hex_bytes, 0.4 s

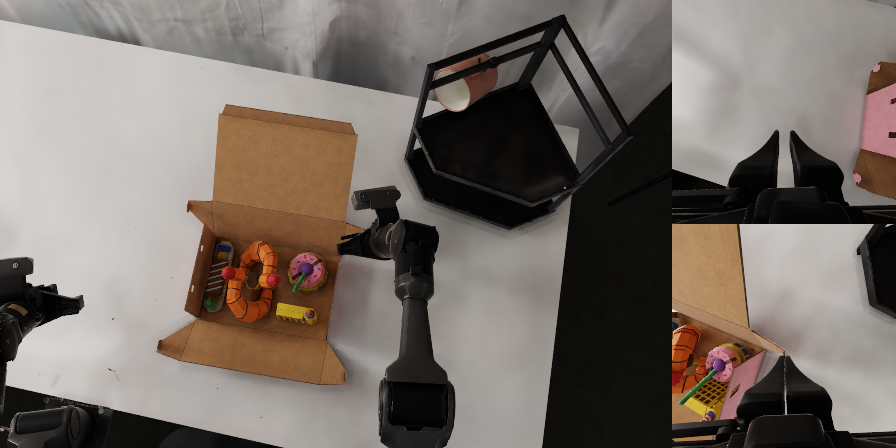R 65 1184 308, -24 94 23, 96 18 22, 2. L -493 1110 200, -4 87 49, 100 0 8, 16. Camera 1272, 0 96 28, 100 0 0

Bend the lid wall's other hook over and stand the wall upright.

8057D77FF6A980B995FFF800800800800800800D5F
